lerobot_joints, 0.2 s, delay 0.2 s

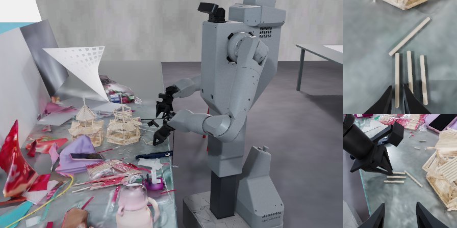R joints 43 -34 -9 125 -14 -14 37, 336 -232 127, 60 65 -47, 74 -67 1, 39. L joints 38 32 -87 -105 72 34 -40, 413 -99 14, 41 -41 -82, -71 -71 0, 14. Camera 981 1692 881, -33 -88 -34, -94 35 0
{"right_j1.pos": 42.9, "right_j2.pos": -33.7, "right_j3.pos": -9.1, "right_j4.pos": 124.8, "right_j5.pos": -13.9, "right_j6.pos": -13.5, "right_j7.pos": 36.6, "right_grip.pos": 43, "left_j1.pos": 37.6, "left_j2.pos": 31.7, "left_j3.pos": -87.1, "left_j4.pos": -104.8, "left_j5.pos": 71.7, "left_j6.pos": 34.0, "left_j7.pos": -39.6, "left_grip.pos": 15}

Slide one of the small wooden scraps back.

{"right_j1.pos": 42.8, "right_j2.pos": -33.9, "right_j3.pos": -9.2, "right_j4.pos": 124.7, "right_j5.pos": -14.0, "right_j6.pos": -13.5, "right_j7.pos": 36.7, "right_grip.pos": 44, "left_j1.pos": 37.9, "left_j2.pos": 38.9, "left_j3.pos": -85.5, "left_j4.pos": -116.3, "left_j5.pos": 71.1, "left_j6.pos": 32.5, "left_j7.pos": -41.4, "left_grip.pos": 33}
